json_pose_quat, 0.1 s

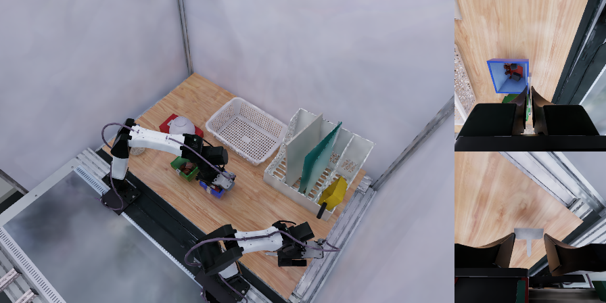R 205 -443 54, 20 -30 -93, -83 -55 0, 65. L 221 -48 144, 4 -36 -93, -99 -10 -1, 4. Camera -169 -454 1235, 43 35 -84, 63 -78 0
{"right": {"position": [0.205, -0.443, 0.054], "rotation": [0.088, 0.865, -0.465, 0.164], "gripper": 0.065}, "left": {"position": [0.221, -0.048, 0.144], "rotation": [0.120, 0.730, -0.659, 0.138], "gripper": 0.004}}

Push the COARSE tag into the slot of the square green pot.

{"right": {"position": [0.205, -0.442, 0.054], "gripper": 0.024}, "left": {"position": [0.222, -0.049, 0.123], "rotation": [0.120, 0.729, -0.659, 0.139], "gripper": 0.000}}
